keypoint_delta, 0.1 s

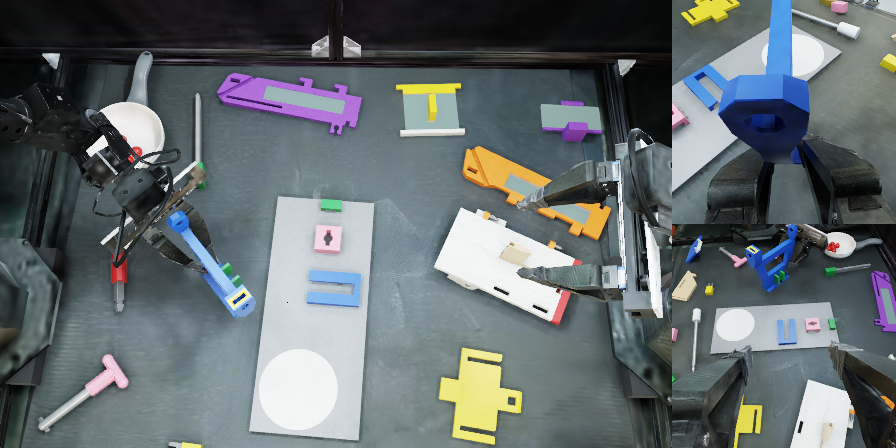R 176 566 193, -87 49 10, 11 0 99, 59. L -178 787 238, 62 47 -63, -72 3 -69, 12. Camera 868, -1 94 35, 100 1 0

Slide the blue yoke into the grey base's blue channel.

R500500500500500500500500500 L494502460559496566529497558
